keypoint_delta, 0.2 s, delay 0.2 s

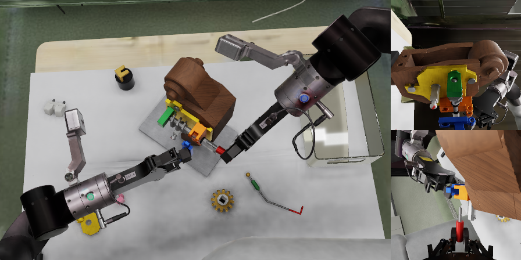R 60 703 197, -61 68 -41, 41 71 57, 11. L -23 728 198, 91 -1 41, 0 -100 -1, 15. Camera 964, 0 95 32, 100 0 0

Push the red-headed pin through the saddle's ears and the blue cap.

R500499500503507506494491493 L505501501500513503500484502
